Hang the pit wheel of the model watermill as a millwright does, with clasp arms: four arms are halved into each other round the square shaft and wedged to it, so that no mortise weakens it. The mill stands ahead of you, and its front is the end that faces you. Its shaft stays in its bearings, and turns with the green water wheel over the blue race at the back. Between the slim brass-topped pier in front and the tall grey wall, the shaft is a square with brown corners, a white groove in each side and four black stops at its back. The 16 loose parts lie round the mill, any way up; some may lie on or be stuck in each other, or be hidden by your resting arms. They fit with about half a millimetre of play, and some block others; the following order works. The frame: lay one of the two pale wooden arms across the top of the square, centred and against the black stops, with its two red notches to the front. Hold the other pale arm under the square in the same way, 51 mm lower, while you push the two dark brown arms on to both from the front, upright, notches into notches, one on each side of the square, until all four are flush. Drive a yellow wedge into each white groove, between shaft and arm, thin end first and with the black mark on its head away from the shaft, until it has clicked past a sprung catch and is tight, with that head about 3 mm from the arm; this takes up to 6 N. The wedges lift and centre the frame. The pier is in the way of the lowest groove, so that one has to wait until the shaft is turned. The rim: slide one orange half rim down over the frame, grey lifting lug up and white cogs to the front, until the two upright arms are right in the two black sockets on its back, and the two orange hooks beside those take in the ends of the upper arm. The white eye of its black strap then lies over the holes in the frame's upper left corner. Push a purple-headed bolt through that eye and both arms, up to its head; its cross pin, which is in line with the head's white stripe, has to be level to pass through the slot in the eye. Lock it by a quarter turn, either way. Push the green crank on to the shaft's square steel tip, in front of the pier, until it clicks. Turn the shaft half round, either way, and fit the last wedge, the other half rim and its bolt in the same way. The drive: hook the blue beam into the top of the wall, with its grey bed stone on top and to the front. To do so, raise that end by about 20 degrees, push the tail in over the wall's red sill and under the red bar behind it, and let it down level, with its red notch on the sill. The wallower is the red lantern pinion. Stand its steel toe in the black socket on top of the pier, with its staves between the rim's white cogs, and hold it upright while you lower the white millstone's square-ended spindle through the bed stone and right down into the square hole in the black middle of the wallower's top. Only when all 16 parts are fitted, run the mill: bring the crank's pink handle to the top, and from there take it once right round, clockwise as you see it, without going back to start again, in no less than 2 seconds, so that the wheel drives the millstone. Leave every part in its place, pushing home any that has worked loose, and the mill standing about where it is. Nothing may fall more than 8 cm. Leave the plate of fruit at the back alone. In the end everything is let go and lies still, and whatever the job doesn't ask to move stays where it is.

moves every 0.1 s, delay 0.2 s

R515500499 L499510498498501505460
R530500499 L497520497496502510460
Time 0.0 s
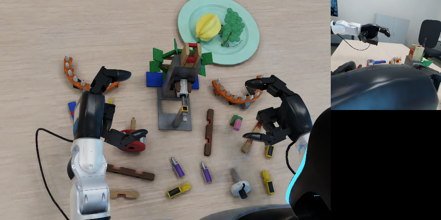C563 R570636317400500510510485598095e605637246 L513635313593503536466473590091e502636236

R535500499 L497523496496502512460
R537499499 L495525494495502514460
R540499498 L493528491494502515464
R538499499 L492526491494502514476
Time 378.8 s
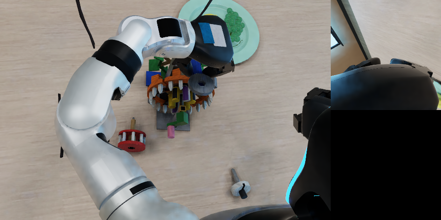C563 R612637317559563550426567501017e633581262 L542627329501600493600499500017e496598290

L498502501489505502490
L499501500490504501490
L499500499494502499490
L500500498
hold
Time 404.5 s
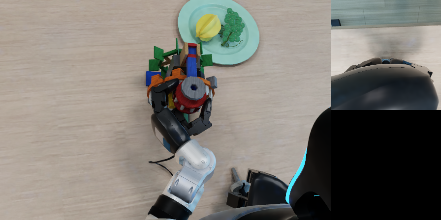C563 R580675280497599515401499484013e630608268 L541638322550475583415504552062e520641247

R500488500
R500475500
R496461501494503502491
R491455501489506505491
R485450506482509506491
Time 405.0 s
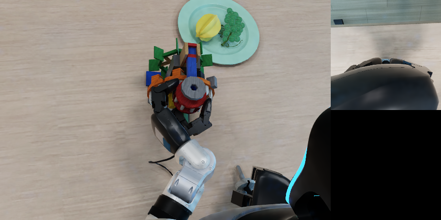C563 R581668281499599514401501485013e632602268 L541638322550475583415504552062e520641247

R481448509479509507491
R475446513477509508491
R473447515476510508491
R470447520477510508491
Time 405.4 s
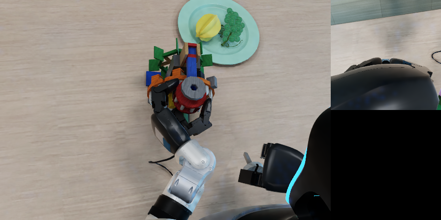C563 R577650286495600495400495498013e633591269 L541638322550475583415504552062e520641247

R470448524478510507491
R470449530478510507491
R471449534479511506491
R470449537480511506491
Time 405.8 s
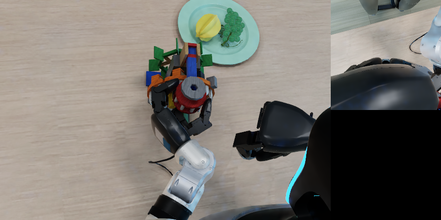C563 R566633294488595471401491511013e629587275 L541638322550475583415504552062e520641247

R470449539481512506491e476504536
R471452541481513507491e472503535
R471452542481514507491
R474457540482514507491
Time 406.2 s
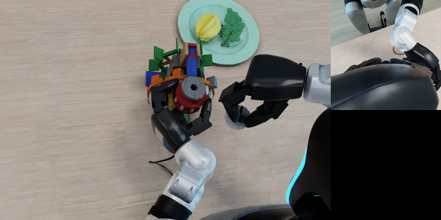C563 R555618305481584449403492524013e621587287 L541638322550475583415504552062e520641247

R478466534484513507491
R486476525488510506491
R487482521489509506491
R487487519488509506491
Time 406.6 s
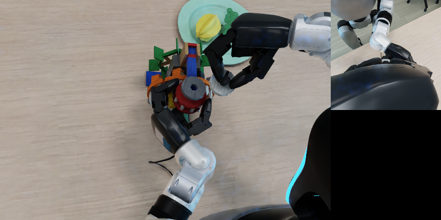C563 R546609317470569435408497539013e610588295 L541638322550475583415504552062e520641247

R487488516490508506491
R492492512492506506491
R494495507494505505491
R495497505496503505491
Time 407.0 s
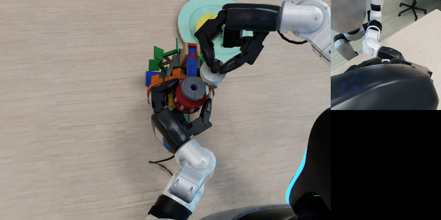C563 R543609321463560429412500547013e605589297 L541638322550475583415504552062e520641247

R495497504496503505491
R494497504497503505491
R494497503497503505491
R494497503497503504491
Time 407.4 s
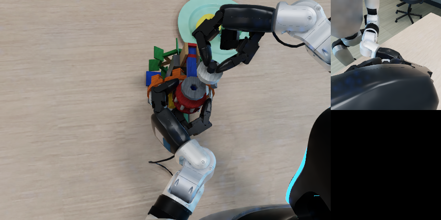C563 R543612322459554427413502550013e604590298 L541639322550475583415504552062e520641247

R495495503498502503491
R495493502500501503491
R496493502
R497493502
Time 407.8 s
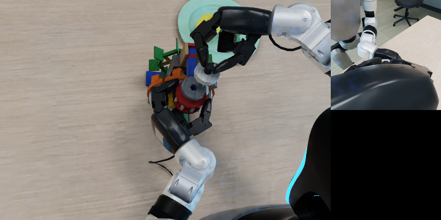C563 R542613322456551426415502552013e604591298 L541639322550475583415504552062e520641247

R497493502
R497493502
R497493501
R498494501
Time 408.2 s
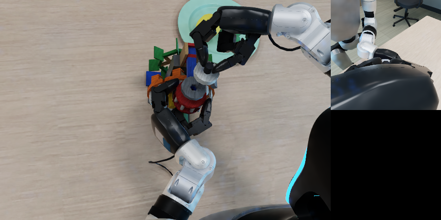C563 R542613322456551426415502552013e604592298 L541639322550475583415504552062e520641247

R498495500
R499497500
R499498500
hold
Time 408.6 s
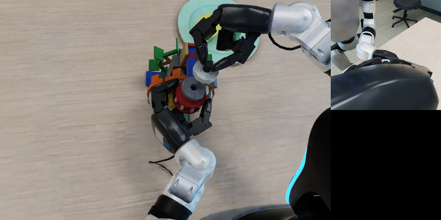C563 R541612323455550426415501553013e604592298 L541639322550475583415504552062e520641247

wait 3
R498500499502500503491
R496502498505500505491 L499500500500500498490
R497504498504500504491
R500507499
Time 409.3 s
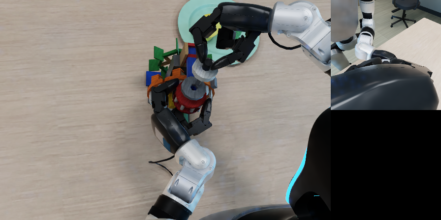C563 R540612322453550428415496553013e604592298 L541639322550475583415504552062e520641247

R501508500
R502509500
R502509500
R502510500
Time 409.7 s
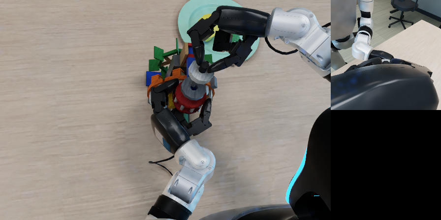C563 R540613322451550428415494553013e605593298 L541639322550474583415504552062e520641246

R502508500
R502507500
R502507500
R502507501
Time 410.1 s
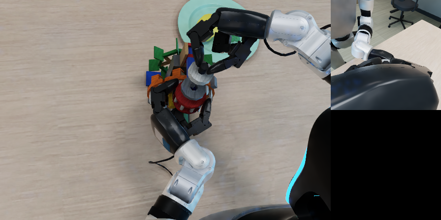C563 R540613322451550428415493553013e605594298 L541639322550474583415505552062e520641246

R502507501
R502506501
R501506500
R501506500
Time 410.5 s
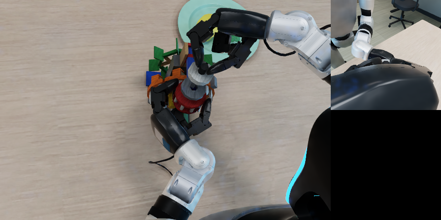C563 R540614322452551429415493552013e605594298 L541639322550474583415505552062e520641246

R501504500
R501503500
R501503500
R501503500
R501503500
R501503500
R501503500
R501503500
R501503500
R501503500
R501505500
R501508500
R501510500
R501512500
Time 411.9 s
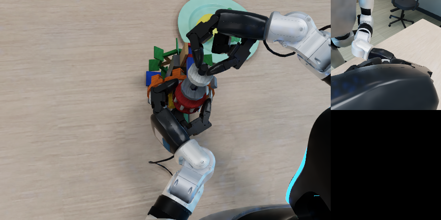C563 R540614322452551429415492552013e605594298 L541639322550474583415505552062e520641246

R502514500
R502516500499501497491
R502517500498501496491
R503518501498502496491
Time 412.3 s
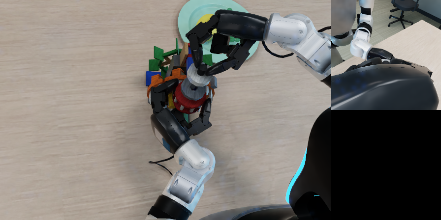C563 R539614322451551429415489551013e605595298 L541639322550474583415505552062e520641246

R503518501497502496491
R502519500497502496491
R503519499496502495490
R504520497496502495490
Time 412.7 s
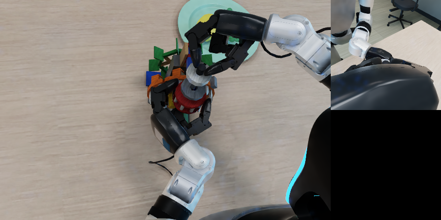C563 R539615322450551430415487551013e605595298 L541639322550474583415505552062e520641246

R506521497496502494490
R507522497496502494490
R508522499495501493490
R508523500495501493490
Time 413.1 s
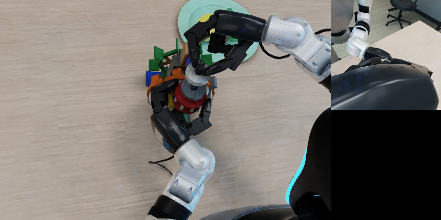C563 R538615322449552431415485551013e605596298 L541639322550474583415505552062e520641246

R507523500495502493490
R506524500495503493490
R507524499494503493490
R507524499494502493490
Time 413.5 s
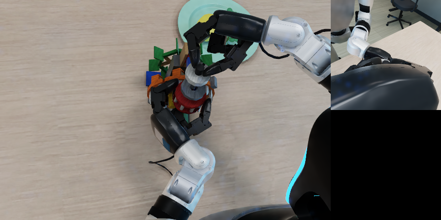C563 R538615322450552431415484550013e605596297 L541639322550474583415505552062e520641246

R507524499494502492490
R507524499494502492490
R504509499497501498490
R503505499
